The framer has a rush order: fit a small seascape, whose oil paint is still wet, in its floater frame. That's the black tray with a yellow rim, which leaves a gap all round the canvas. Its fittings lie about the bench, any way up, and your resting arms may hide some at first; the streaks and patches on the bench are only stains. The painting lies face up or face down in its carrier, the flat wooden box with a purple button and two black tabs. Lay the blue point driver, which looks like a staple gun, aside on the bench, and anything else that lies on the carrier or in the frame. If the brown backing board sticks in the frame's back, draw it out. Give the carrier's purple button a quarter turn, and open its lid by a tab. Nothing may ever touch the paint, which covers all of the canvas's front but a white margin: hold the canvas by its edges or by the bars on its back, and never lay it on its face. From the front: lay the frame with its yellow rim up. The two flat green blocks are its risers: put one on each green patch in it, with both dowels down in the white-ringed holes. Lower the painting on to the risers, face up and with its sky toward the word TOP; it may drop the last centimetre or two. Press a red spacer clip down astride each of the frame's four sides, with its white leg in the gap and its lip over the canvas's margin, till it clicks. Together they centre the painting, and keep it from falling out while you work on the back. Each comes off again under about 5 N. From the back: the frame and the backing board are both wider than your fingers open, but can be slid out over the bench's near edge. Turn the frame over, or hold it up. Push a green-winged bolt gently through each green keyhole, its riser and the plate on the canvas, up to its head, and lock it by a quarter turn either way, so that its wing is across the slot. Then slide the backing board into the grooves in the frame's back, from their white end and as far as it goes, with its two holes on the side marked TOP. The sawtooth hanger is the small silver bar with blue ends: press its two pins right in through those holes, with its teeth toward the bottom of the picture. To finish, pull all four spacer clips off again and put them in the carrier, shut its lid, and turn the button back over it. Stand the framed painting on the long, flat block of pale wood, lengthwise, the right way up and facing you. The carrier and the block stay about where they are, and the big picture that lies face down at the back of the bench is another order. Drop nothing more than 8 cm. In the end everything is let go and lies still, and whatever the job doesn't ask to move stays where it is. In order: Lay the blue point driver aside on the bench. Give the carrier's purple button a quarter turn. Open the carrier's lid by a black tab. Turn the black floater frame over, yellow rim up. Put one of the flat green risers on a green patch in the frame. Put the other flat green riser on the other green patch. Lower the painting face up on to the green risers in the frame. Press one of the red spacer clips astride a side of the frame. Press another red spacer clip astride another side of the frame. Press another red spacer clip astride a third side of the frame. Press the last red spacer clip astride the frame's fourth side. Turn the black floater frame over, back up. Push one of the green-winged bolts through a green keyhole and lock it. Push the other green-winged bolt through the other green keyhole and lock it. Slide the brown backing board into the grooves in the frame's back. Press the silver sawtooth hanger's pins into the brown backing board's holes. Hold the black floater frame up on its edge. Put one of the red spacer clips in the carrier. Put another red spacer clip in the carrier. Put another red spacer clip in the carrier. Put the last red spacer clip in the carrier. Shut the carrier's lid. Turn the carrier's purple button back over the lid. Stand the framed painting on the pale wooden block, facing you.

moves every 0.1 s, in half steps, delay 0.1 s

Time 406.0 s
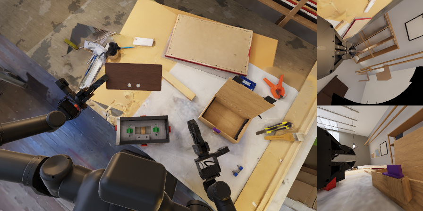C574 R539713294468491594487599505024e577684155 L437676337577460550499421439004e349646255

L440466494508494492497e492486465
L464480498504496496497e495492480
L484492501e498496492
L496498502
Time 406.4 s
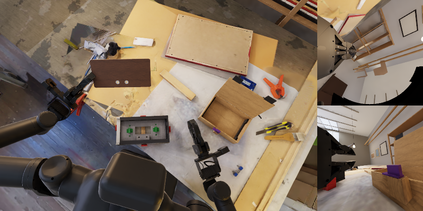C574 R539713294468491594487599505024e577684155 L429672336574456550498424435004e348643249

hold
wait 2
L487520491494500502497e498498494
L458568463482502507497e497488476
L416626423465504512497e495478454
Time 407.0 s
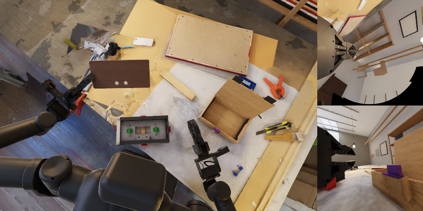C574 R539713294468491594487599505024e577684155 L426677333576459551499420439004e348641246

L379660379449502513497e496468436
L359660339439496510497e500458426
L357636313436492504497e507454424
L373598310438488500497e512454433
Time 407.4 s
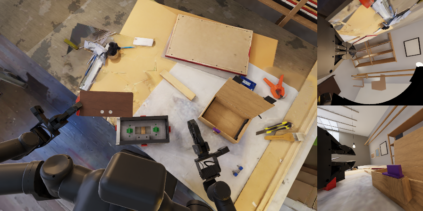C574 R539713294468491594487599505024e577684155 L400707302577486562503403475004e348634234

L402560336448488499497e513458447
L440530392468490498497e510474467
L477512457488494499497e505490486
L496502492
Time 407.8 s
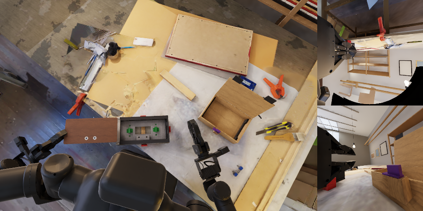C574 R539713294468491594487599505024e577684155 L386715279573502568503400500004e350629225

L500500500
hold
hold
R500470500500500500520
R500440500500500500520
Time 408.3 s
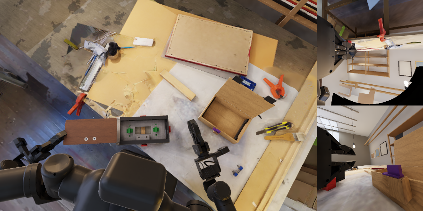C574 R540711294468491594486599505029e577684154 L386715279573502568503400500004e350628225

R498454500500500498515
R498486498500500498506
hold
hold
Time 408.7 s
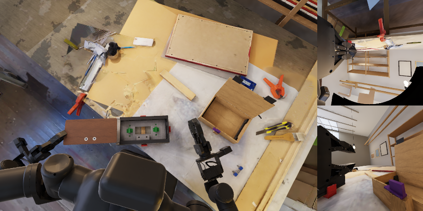C574 R539705294468491594487599505044e578681153 L386715279573502568503400500004e350628225

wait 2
R502502500500500496500e504496502
R508508498501498486500e514486507
R518516499504494472500e527472512
R528524500505492458500e539460520
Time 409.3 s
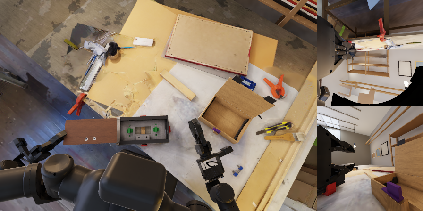C574 R541707293465493594498600506044e582677155 L386715279573502568503400500004e350628225

R532526500507488446500e548446529
R530522500510480438500e554436539
R524520503514474433500e557428552
R514514507518466429500e556424565
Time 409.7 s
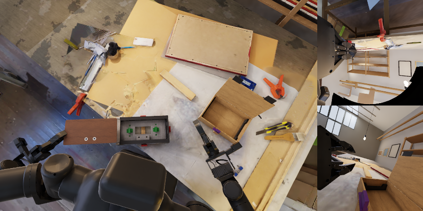C574 R546711294452503588539590518044e592665163 L386715279573502568503400500004e350628225

R498512508520458427500e551420579
R483510509524450427500e545420591
R466512504524440431500e536424602
R448520499524434435500e523434610
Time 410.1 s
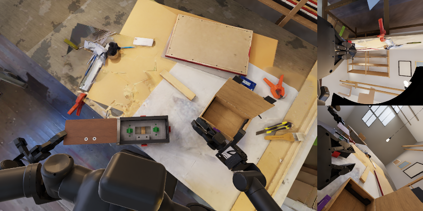C574 R542713294429521567565554553044e600650181 L386715279573502568503400500004e350628225

R448520495526432439500e513438611
R441524488523428445500e501446614
R439532482521428453500e491456612
R443532479520432459500e484466605
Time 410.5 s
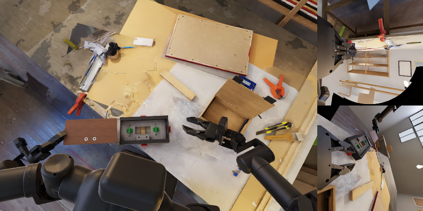C574 R530718291416545530541517589044e602638203 L386715279573502568503400500004e350628225

R449534477516438465500e478474593
R457532477514446473500e477482581
R467526482511456479500e478488565
R479522485507468484500e483492547
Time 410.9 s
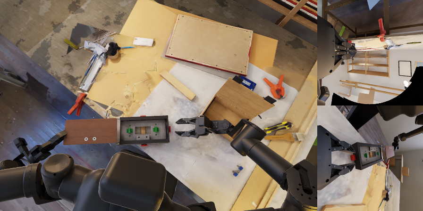C574 R521725286421561502504502600044e598634219 L386715279573502568503400500004e350628225

R488510493504482492500e488496529
R496506498500492496500e495500512
hold
hold
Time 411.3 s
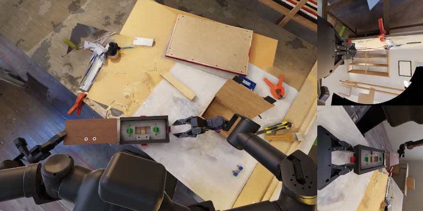C574 R519726285423564496495500600044e596633224 L386715279573502568503400500004e350628225

R504502502
R504502502
hold
hold
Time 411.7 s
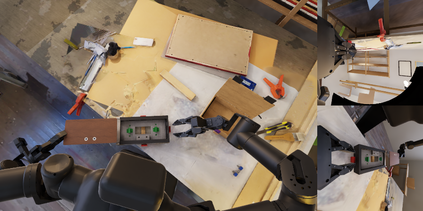C574 R519726285423564496495500600044e596633225 L386715279573502568503400500004e350628225

hold
R498502500
R494506500
R492506500
R494506500
R494504500
R494504500
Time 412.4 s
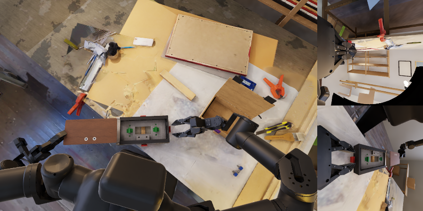C574 R518727285423564496495500600044e596634225 L386715279573502568503400500004e350628225

R496504500
R494504500
R494504500
R494504500
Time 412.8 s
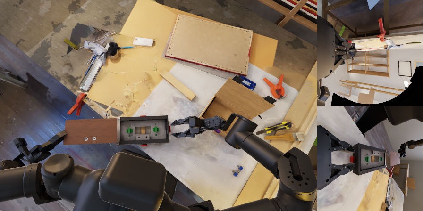C574 R517728285423564496495500600044e596634226 L386715279573502568503400500004e350628225

R494506500
R494506500
R494504500
R494504500
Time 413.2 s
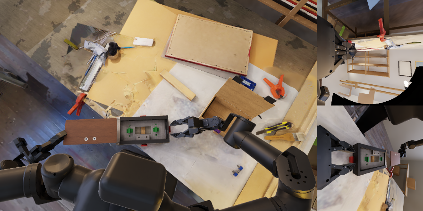C574 R516729285423564496495500600044e595634227 L386715279573502568503400500004e350628225

R496502500
hold
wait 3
L498512500
L498524500
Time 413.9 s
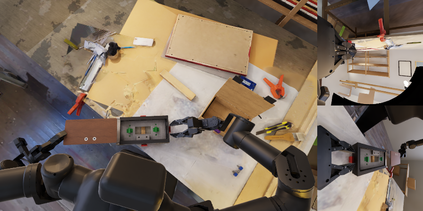C574 R516729285423564496495500600044e595634227 L386716279573502569503400500004e349630226

L500528502
L500528502
L500528504
L500528504
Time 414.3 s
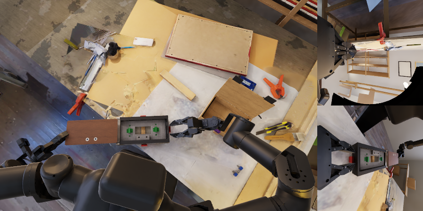C574 R515729285423564496495500600044e595634227 L386721279573502569503400500004e348634227

L506522502
L510518501e498518494
L514510501e501510488
L516504501
